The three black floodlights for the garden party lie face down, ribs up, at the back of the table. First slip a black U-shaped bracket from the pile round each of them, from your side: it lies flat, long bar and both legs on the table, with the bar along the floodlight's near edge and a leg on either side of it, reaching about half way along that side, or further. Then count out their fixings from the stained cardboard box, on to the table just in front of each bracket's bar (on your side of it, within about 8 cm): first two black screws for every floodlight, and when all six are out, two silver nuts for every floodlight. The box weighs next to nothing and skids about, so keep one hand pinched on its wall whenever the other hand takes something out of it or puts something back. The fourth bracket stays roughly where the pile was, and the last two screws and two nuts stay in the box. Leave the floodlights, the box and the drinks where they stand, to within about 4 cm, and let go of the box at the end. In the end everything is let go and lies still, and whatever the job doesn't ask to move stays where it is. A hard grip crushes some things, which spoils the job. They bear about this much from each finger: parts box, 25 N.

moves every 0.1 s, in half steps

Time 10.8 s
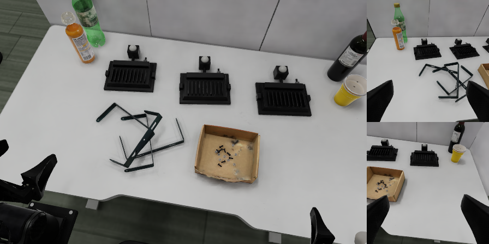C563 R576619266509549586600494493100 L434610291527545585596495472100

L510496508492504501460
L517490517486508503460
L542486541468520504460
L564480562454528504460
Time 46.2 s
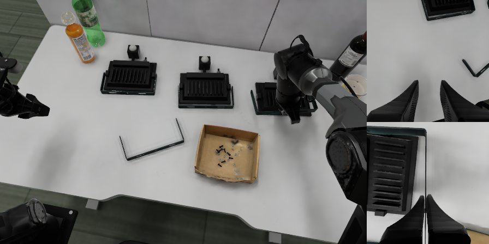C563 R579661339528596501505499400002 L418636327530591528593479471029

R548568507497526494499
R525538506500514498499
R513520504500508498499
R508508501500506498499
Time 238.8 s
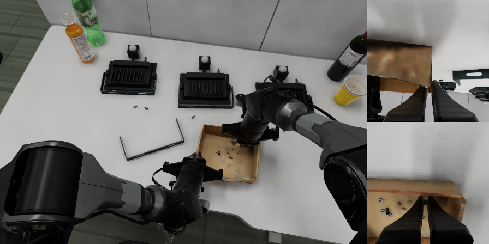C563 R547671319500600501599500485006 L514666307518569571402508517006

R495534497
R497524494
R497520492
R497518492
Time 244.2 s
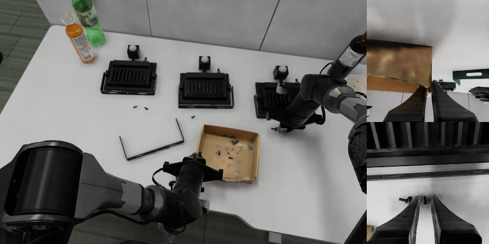C563 R580676333500600501600500491016 L514666307518569571402508517006

R499510492
R499506494
R499504494
R499504496
R499504496
R499504496
R499504496
R499504496
R499502496
R499504496498500500495
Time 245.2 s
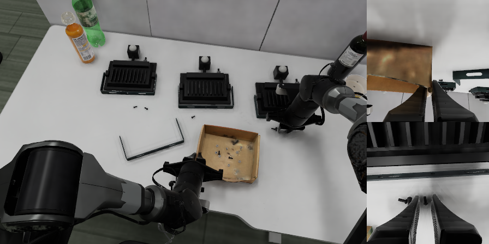C563 R580676333500600501600500491015 L514666307518569571402508517006

R499504496498500500495
R499502496500500498494
R501502496500500498495
R502504498498502500495
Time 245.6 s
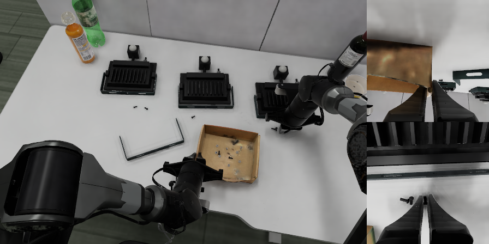C563 R580676333500600501600500492005 L514666307518569571402508517006

R504504497498502500495
R504502497
R504502497
R504502497
R504502497498500500506
R504502497
R504494499
R504486499
R504464499
R502442500
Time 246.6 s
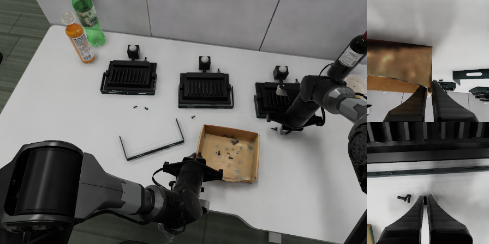C563 R581676331500600499600500491005 L514666307518569571402508517006

R499430504
R498424513506500499500
R497440517508500499500
R497458515508500499500
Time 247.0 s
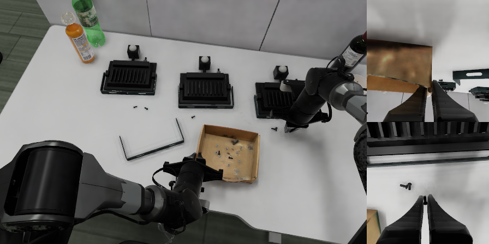C563 R581670330501600497600499490005 L514666307518569571402508517006

R495468515508498501500
R495470517508498501500
R493470516508498501500
R495470515508500501500
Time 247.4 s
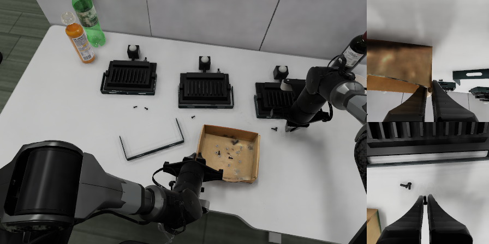C563 R581668331501600498600499490005 L514666307518569571402508517006

R494476513508500501500
R496486509
R497494505
R496498503
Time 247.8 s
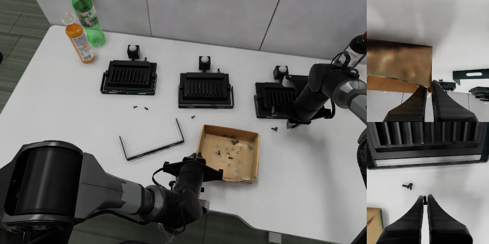C563 R581666332501600500600499490005 L514666307518569571402508517006

R496500503
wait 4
R482498503500496500500
R467496506500492500500
R425494514500482500500
R393492517502474502500
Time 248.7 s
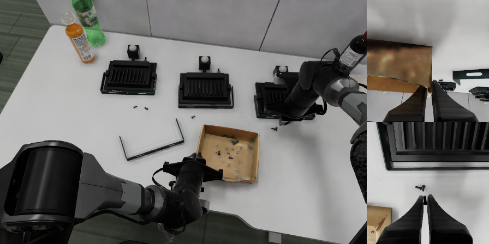C563 R574664334501600503600499498005 L514666307518569571402508517006

R367498520500468502500
R355506518500466500500
R351514519498464500500
R351518519498464500500
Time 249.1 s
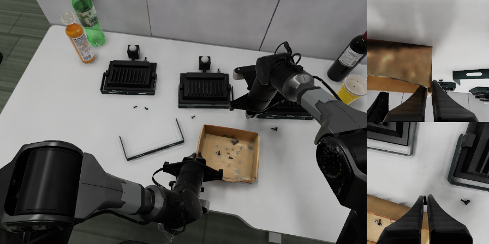C563 R549663339499600506598500519005 L514666307518569571402508517006

R355524518500466498500
R357530518500466498500
R379540514500470498500
R400548510498474498500
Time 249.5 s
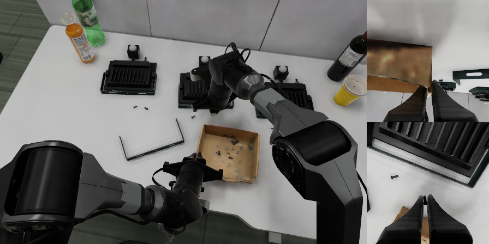C563 R524667343497600508593500537005 L514666307518569571402508517006

R440552505497484496500
R472552501495490497500
R494540499497496496500
R502530500
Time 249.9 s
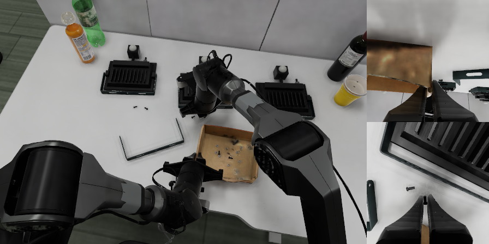C563 R518673343498600506591500542005 L514666307518569571402508517006

R504520501
R506516501
R506516501
R506516501
R506516501
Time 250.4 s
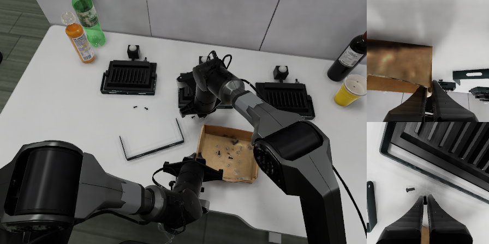C563 R518673343498600506591500542005 L514666307518569571402508517006

R506516501
R506512501
R506508501
R504504499
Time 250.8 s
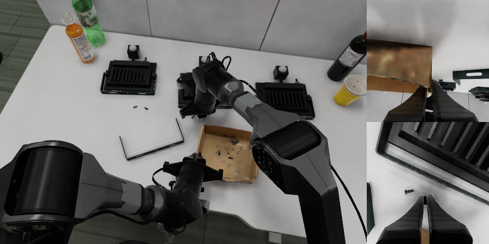C563 R518675343498600506591499542005 L514666307518569571402508517006

hold
hold
hold
hold
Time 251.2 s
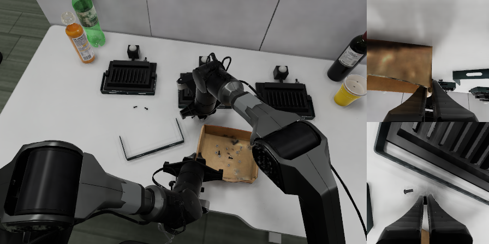C563 R519675343498600506591499542005 L514666307518569571402508517006

R500500500498500500514
R500500500498500500510
hold
hold
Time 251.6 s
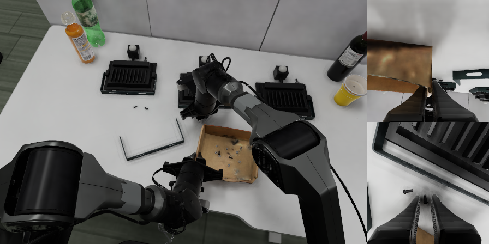C563 R519676343499600505590499543015 L514666307518569571402508517006

R498494502
R498496502
R500496500
R502494498
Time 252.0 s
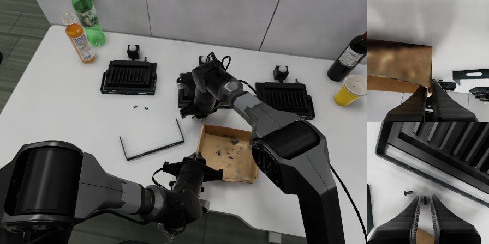C563 R518675344498600506590499543015 L514666307518569571402508517006

R503478495500500500500
R503460495
R510422488504500501521
R515392481507500503521
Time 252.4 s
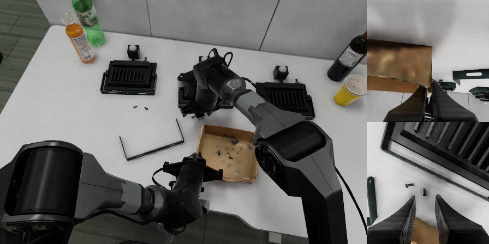C563 R519669342498600506590499543030 L514666307518569571402508517006

R533382459504500501510
R550390440
R572426416493500497500
R586458401489500496500
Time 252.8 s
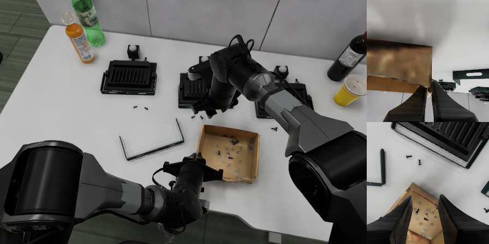C563 R528652333498600506590499543035 L514666307518569571402508517006

R587502397489500496500
R582532402491500496500
R562568426
R544590449
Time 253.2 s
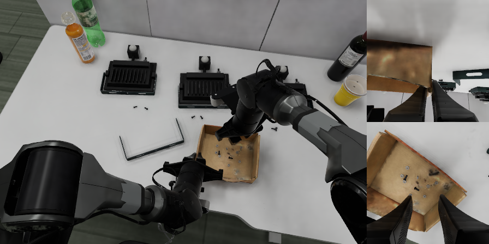C563 R541658316502600498591499542035 L514666307518569571402508517006

R526580473
R514560489504498501500
R506534499
R502518502
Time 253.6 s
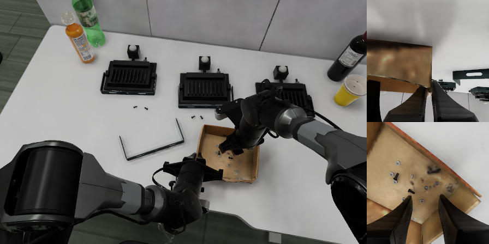C563 R543667314500600500591500542035 L514666307518569571402508517006

R502510500
R504506499
R504506499
R504506497
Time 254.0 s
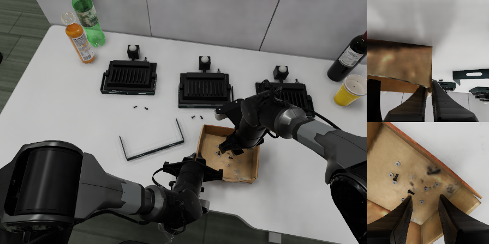C563 R544667314501600500590500543035 L514666307518569571402508517006

R502506498
R502504498
hold
hold
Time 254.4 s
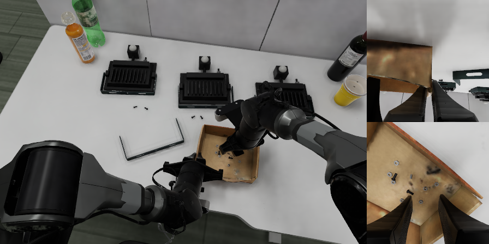C563 R544668313501600500590499543035 L514666307518569571402508517006

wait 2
R498508502500500500495
R498514502500500500495
R498528502500500500492
R499536504500500500492
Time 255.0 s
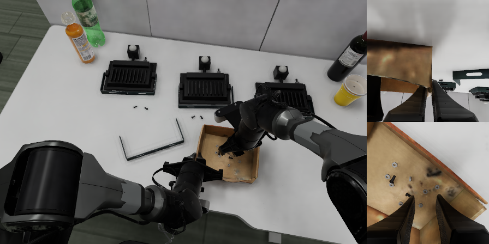C563 R544671314501600500590499543027 L514666307518569571402508517006

R498534502500500502492
R498526502500500502492
R498518502500500500493
R498514502
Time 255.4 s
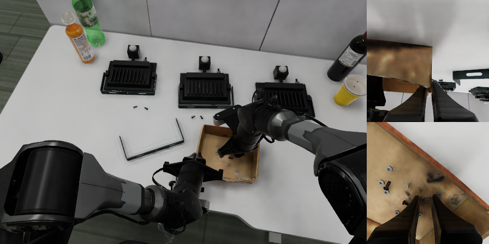C563 R544675314501600500590499544016 L514666307518569571402508517006

R498510500
R498508500
R498506502
R498506502
R498506502
R498506502
R498506502500502502495
R498506502500502502495
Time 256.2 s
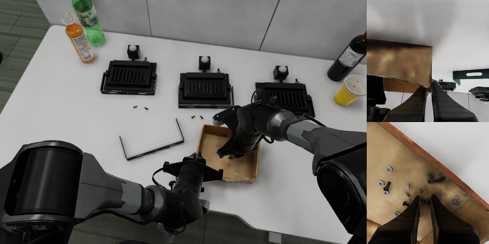C563 R543676314501600500590499544014 L514666307518569571402508517006

R500506502500500500494
R503506504502500500495
R505498503502502500495
R507488505502502500495
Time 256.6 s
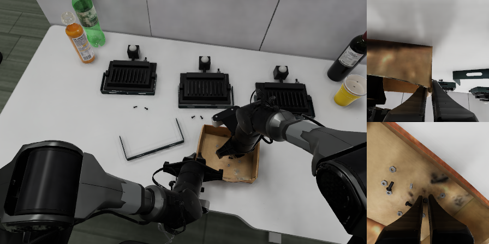C563 R543676313500600499590500544006 L514666307518569571402508517006

R508466501502502500495
R510442498502502500495
R509434494500502500506
R507434493
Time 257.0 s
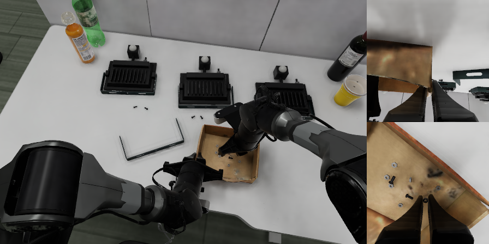C563 R544671313500600500590499544006 L514666307518569571402508517006

R505452495
R502468498
R500478500
R500480502
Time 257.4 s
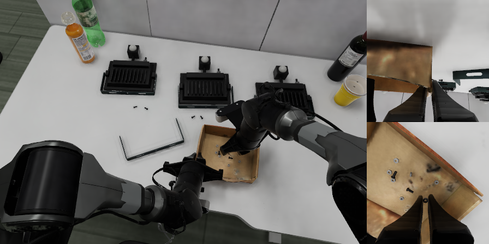C563 R544668313501600500590499543006 L514666307518569571402508517006

R500480502
R498480502
R498484502
R498490500
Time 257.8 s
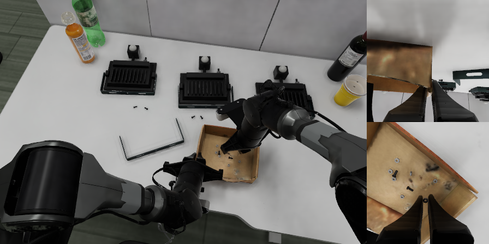C563 R544665313501600500590499543006 L514666307518569571402508517006

R500496500
hold
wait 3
R483494509504498501500
R469488518507496503500
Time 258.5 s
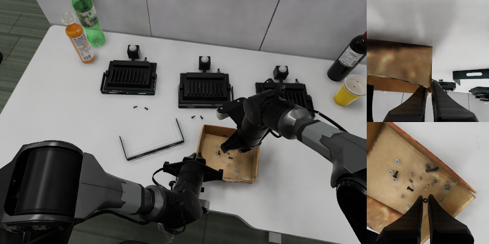C563 R544665313500600501590499543006 L514666307518569571402508517006

R434478538512492508500
R404470552517486513500
R379472563519484515500
R370476566519482517500
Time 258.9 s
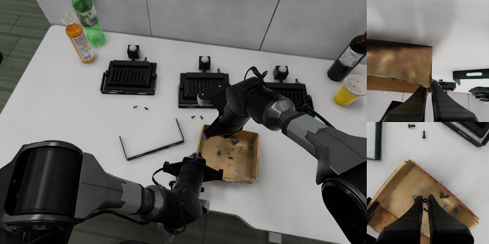C563 R528658324492599512587501550006 L514666307518569571402508517006

R364490568521482516500
R364502569523482516500
R361516572525482516500
R357524577527482515500
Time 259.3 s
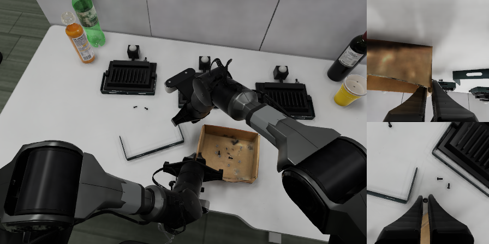C563 R506658336482596523581501559006 L514666307518569571402508517006

R358530579527482515500
R358532579529484515500
R359532576529484515500
R361532576531484513500
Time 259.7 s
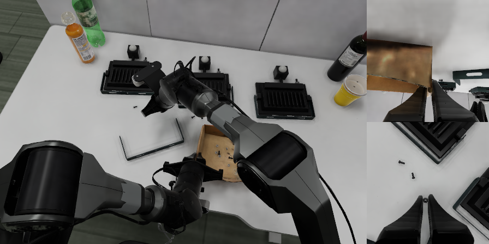C563 R483663349471589535575499566006 L514666307518569571402508517006

R380536567528484511500
R398540555526488508500
R433544537517492505500
R461546519511494502500
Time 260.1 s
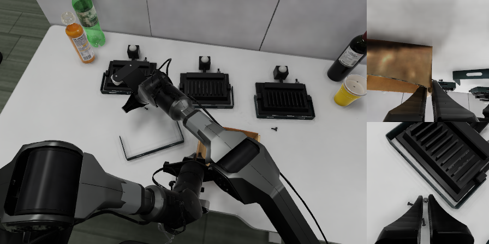C563 R468669358464583543571495570006 L514666307518569571402508517006

R483536507
R491524504
R491512504
R491504504
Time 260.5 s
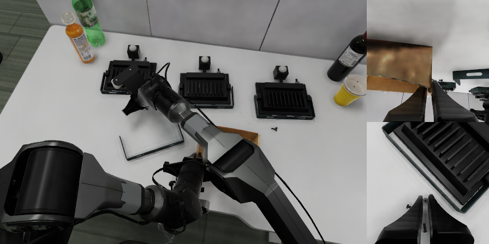C563 R468673358464583542571495570006 L514666307518569571402508517006

R491504504
R490504502
R492504501
R492504501
R494506501
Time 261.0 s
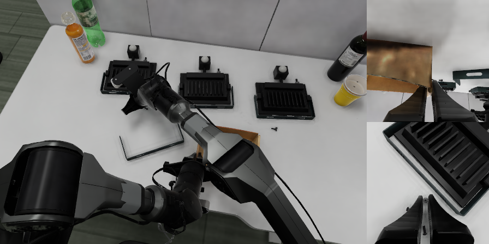C563 R467672359464582544571494570006 L514666307518569571402508517006

R495508497
R497506496
hold
hold
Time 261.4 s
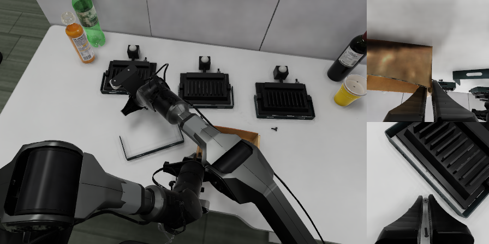C563 R466673359463582544570493571006 L514666307518569571402508517006

hold
hold
hold
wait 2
R500500502500500500514
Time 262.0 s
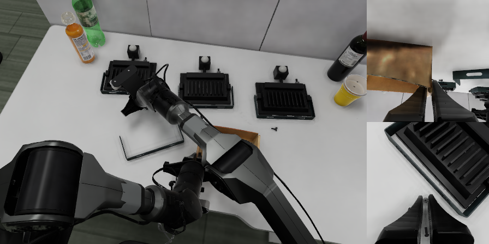C563 R466673359464582544570493571006 L514666307518569571402508517006

R500500502500500500508
hold
hold
hold
